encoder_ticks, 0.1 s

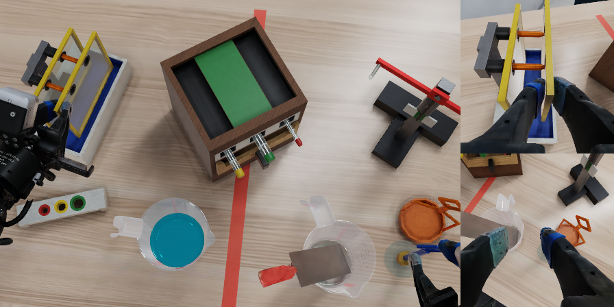R joints 8 104 -63 124 71 -5 14, 230 -211 218, 66 39 -64, 51 -86 1, 28. L joints -2 -46 21 79 -43 -5 4, 370 239 134, 88 -21 -43, -23 -97 1, 5. Camera 132 -12 818, 28 4 -96, 13 -99 0
2140,3231,1335,3456,2858,1996,2208,28,2029,1530,2283,2952,1560,1986,2090,5

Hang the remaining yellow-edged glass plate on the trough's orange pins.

2140,3231,1335,3456,2858,1996,2208,28,2030,1529,2280,2951,1561,1999,2093,0
